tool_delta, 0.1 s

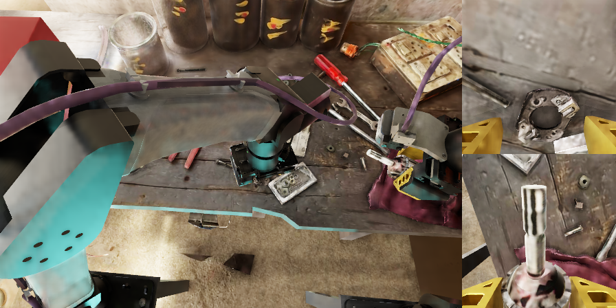R 248 424 154, -32 94 10, 34 2 94, 40. L 33 529 190, 0 100 0, 96 0 26, 51. Camera 547, -4 92 40, 100 5 0

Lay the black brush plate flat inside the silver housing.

R500500500500500500460 L502505495498500500500
